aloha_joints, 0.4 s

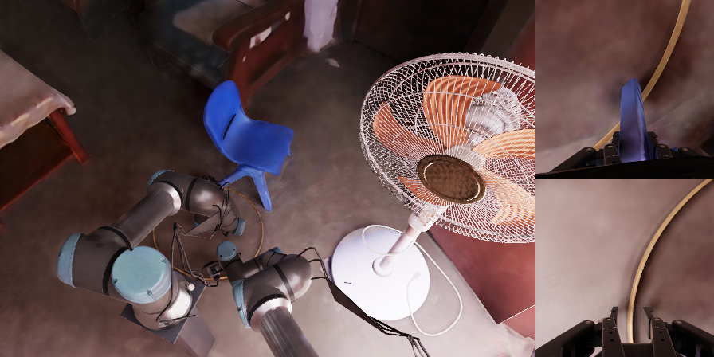R joints 143 26 36 -154 -90 92, 305 320 25, 4 4 -100, 63 78 5, 35. L joints 99 33 42 -205 -84 44, 665 574 62, 61 21 -77, 37 78 51, 38. Camera -142 -61 1676, 49 23 -84, 42 -91 0
[1.724, 0.579, 0.735, -3.578, -1.459, 0.772, 0.43, 2.499, 0.448, 0.625, -2.693, -1.573, 1.610, 0.40]

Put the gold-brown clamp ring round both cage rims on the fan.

[1.724, 0.579, 0.735, -3.578, -1.459, 0.772, 0.29, 2.499, 0.461, 0.604, -2.686, -1.575, 1.610, 0.40]
